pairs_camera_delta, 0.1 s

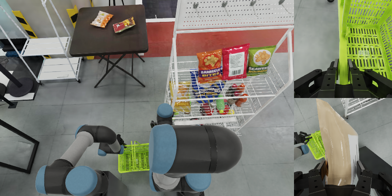R 87 207 1093, 0 52 86, 94 30 -18, 52. L -219 476 1744, 66 45 60, 4 78 -63, 15. Camera 1907, -2 -53 -85

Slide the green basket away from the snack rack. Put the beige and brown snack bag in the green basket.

R: position x=-43 y=+44 z=+53 rotation rx=-0.8 ry=-5.7 rz=-10.4 grip=-1 | L: position x=+0 y=-4 z=+0 rotation rx=+0.4 ry=+0.1 rz=+0.0 grip=-15
